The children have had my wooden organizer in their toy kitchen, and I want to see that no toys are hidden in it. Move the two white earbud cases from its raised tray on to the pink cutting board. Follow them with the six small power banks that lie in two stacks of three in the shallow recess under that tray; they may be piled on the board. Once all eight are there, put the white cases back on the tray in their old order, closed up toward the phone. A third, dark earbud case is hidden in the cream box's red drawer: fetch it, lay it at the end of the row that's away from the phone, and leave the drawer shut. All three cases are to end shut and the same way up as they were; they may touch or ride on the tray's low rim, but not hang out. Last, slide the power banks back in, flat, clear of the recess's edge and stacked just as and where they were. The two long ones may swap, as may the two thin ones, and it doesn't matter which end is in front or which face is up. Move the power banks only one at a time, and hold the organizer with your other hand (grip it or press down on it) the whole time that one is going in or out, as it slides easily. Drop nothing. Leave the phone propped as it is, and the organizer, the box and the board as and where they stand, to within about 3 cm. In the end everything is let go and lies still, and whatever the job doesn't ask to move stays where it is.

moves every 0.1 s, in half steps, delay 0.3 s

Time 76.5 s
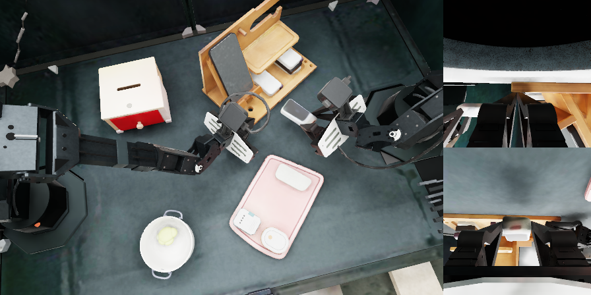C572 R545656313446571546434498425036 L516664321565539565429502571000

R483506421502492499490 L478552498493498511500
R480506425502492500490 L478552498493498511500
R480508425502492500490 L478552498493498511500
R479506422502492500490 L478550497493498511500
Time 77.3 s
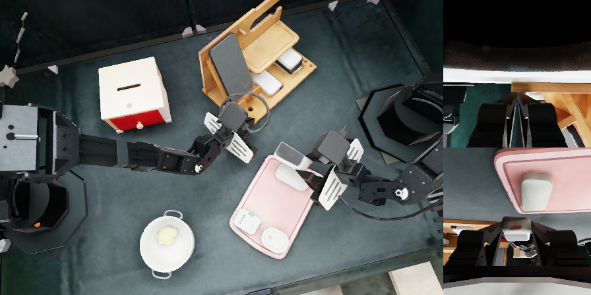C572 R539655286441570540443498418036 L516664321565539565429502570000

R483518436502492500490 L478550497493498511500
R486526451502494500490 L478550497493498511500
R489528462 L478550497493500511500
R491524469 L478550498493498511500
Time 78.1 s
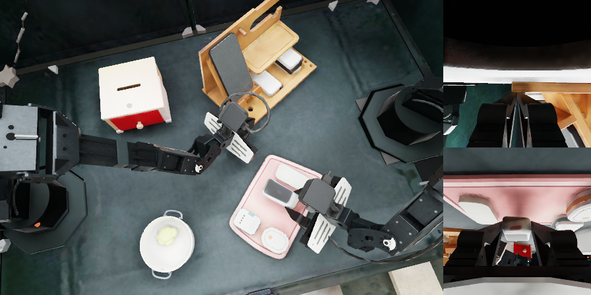C572 R533660267440571537447499415036 L516664321565539565429502570000

R500518494 L478550497493498511500
R500518494 L478550497495500513500
R500518494 L478550498493498513500
R500516494 L476552498493498513500
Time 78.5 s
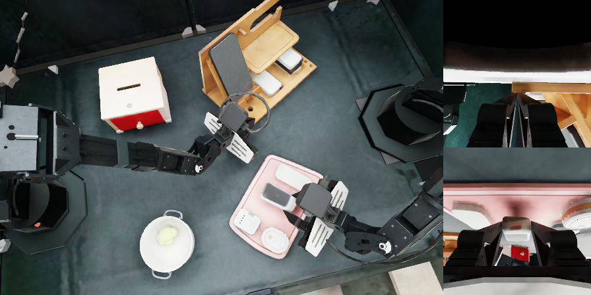C572 R532662266440571536448499415036 L516664321565539565429502570000

R501510496 L478552497493498511500
R501506496 L476554496493500513500
R503504497 L476552496495500513500
R501504496 L478550497495500511500
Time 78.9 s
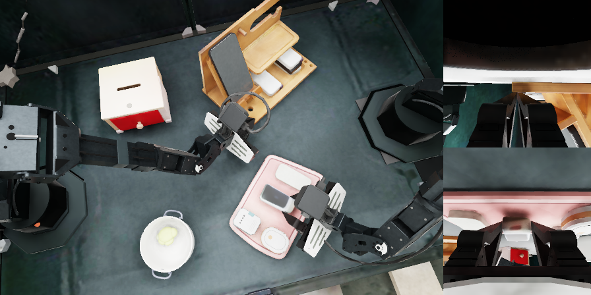C572 R532664265440571536448499414036 L516664321565539565429502570000

R501504496 L479552495493498513500
R503504497 L478552497493498511500
L476552498493498511500
L476550498493498511500
L476550498495498513500
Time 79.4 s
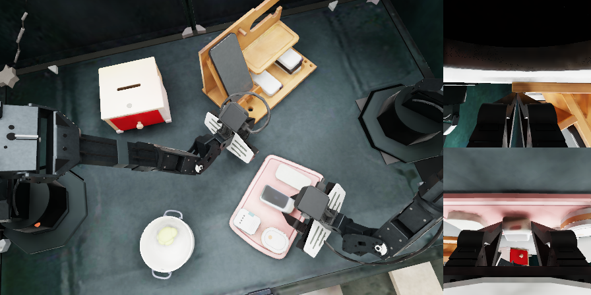C572 R532665265439571536448499414036 L516664321565539565429502571000

L476552496495498513500
L476552498493498511500
R500500502500500500517 L476554498493498511500
R500500502502500500517 L478550498495498511500
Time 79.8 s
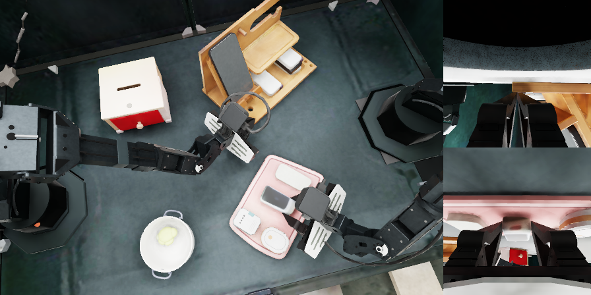C572 R532665265439571536449499414036 L516664321565539565429502570000

R500472500500500500512 L478550497495500513500
R502446500 L476552498495498513500
R512430528498504500500 L476550498493498511500
R523428557500506500500 L476552498493498511500
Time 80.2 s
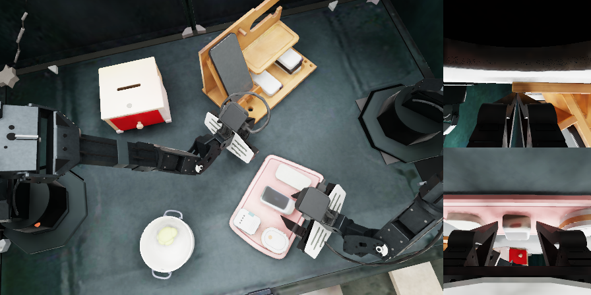C572 R532665265439571536449500414051 L516664321565539565429502570000

R529454580500508500500 L476550498493498511500
R529480588500508500500 L476550498495498511500
R526496583500508498500 L476550498495498513500
R525498581500508500500 L476552498493498513500
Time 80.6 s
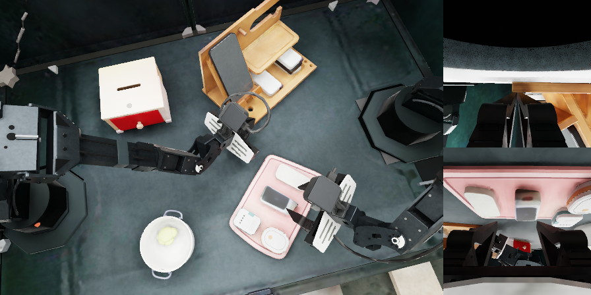C572 R534655270439570537448500415052 L516664321565539565429502570000

R526498583500510500500 L478550498493498511500
R523500578500508500500 L476554498493498513500
R520504582500508500500 L476554498493498513500
R519508585500510498500 L478550497493498511500
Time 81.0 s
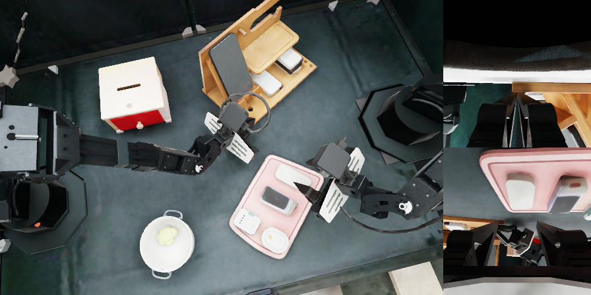C572 R539653283441570540444500417052 L516664321565539565429502570000

R516508583500510498500 L476552496493498511500
R512508583500510498500 L476552496493500511500
R507508586500510498500 L476552498493498511500
R506508582502508499500 L476552496495498513500
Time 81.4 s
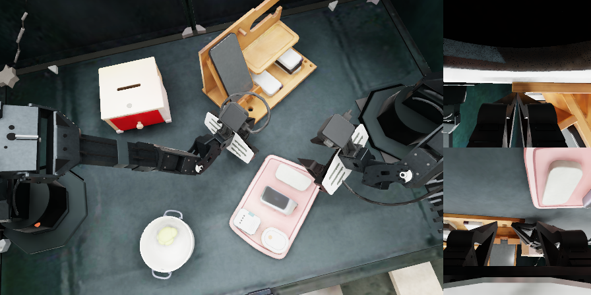C572 R542653297443570543440500420052 L516664321565539565429502570000

R498506582502508499500 L476552498495498513500
R487504581500508500500 L476550498493498513500
R485504575500508500500 L476550498493498511500
R486508571500506498500 L476552498493498511500
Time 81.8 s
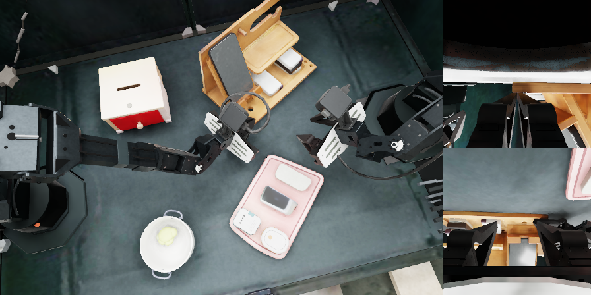C572 R543654310445570545435499424052 L516664321566539565429502571000

R487512561503504497500 L476554496495498513500
R490512557503504497500 L476552496495498513500
R492512547503504497500 L476552498493498511500
R494514538 L476552498493498513500
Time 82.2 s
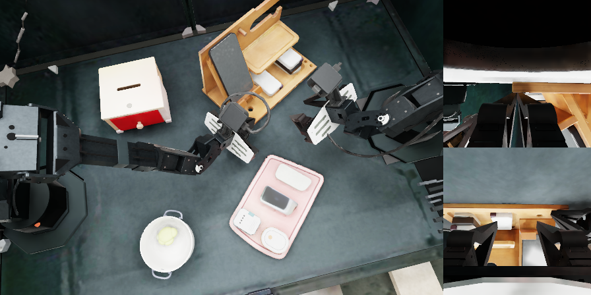C572 R539654322446570547432497427052 L516664321566539565429502570000

R498514531501502494500 L476552498495498513500
R499512527501502494500 L478550497493498511500
R500512523 L476552498493498511500
R499510518 L476552498493498513500
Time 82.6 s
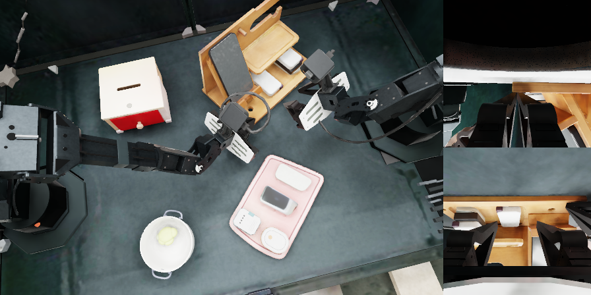C572 R537654330447569549430497429052 L516664321566539565429502570000

R498510516 L476552498495498513500
R498508516501502496500 L476552498495498511500
R499508518 L476552498493498511500
R498508514 L476550498493498511500
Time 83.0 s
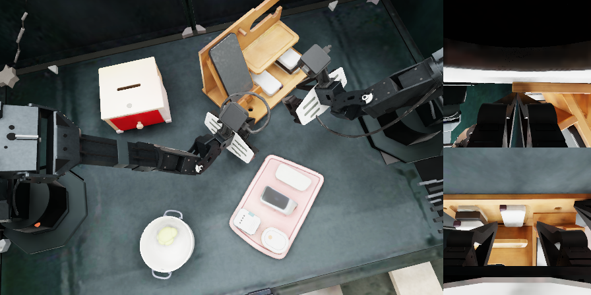C572 R536655333448569550429497429052 L516664321566539565429502570000

R498506510 L476550498493498513500
R501506504 L476552498495498513500
R499504504 L476554496493498513500
R500504502 L476552498493498511500
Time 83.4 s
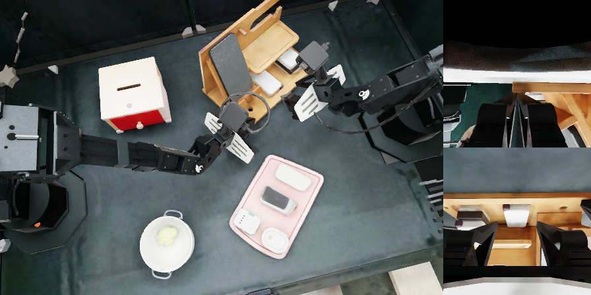C572 R536656335449570550428498430052 L516664321566539565429502570000

R500504502 L476552498493498511500
L476552498495498513500
L476552498495498513500
L476552498495498513500
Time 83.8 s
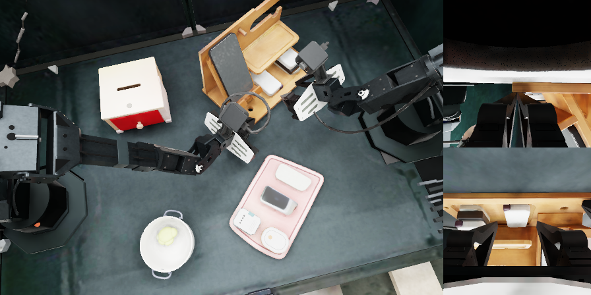C572 R536656336449570550429498430052 L516664321565539565429502570000

L476552498493498511500
L476550498493498511500
R485510519 L476550498493498511500
R471518534 L476552498495498513500
